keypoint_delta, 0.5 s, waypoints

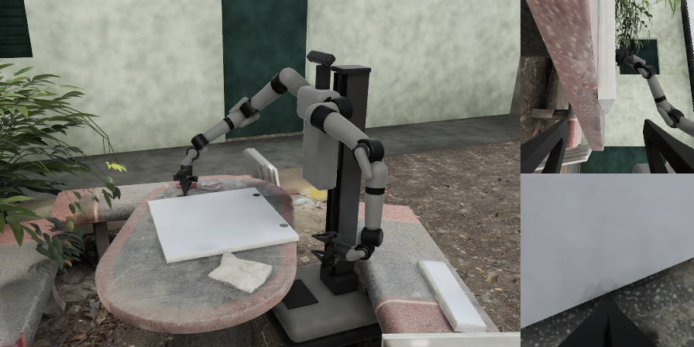R -337 817 1953, -4 93 -37, -100 -2 6, 0. L 197 828 1522, -86 0 50, 0 -100 0, 60. Camera 839, 0 34 94, 100 0 0

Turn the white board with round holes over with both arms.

R519500444505497492504498491 L500500500500504500500495500
